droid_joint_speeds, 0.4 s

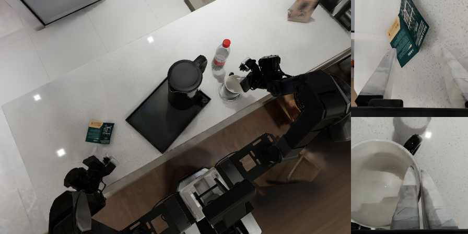R joints -18 109 -36 -18 18 -24, 355 -398 90, 60 13 -79, 20 -98 -1, 7. L joints 6 123 -22 -62 -29 86, 384 306 64, 71 -39 -58, -67 -16 -72, 55. Camera 174 56 955, 20 -12 -97, -51 -86 0

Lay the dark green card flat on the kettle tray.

[0.00, -0.02, -0.02, 0.04, 0.00, -0.01, 0.70, -0.16, 0.34, -0.24, -0.15, 0.12, -0.11, 0.46]
